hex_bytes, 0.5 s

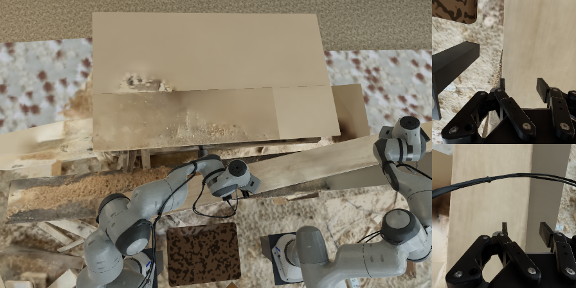R 912 1370 295, 37 92 -15, 28 -27 -92, 53. L 146 1371 115, 16 98 -12, -26 16 95, 52. Camera 1489, 1 97 24, 100 -1 0

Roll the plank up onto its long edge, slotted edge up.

68F5CE6A44D687170F00284BA3175CADA7507A300D
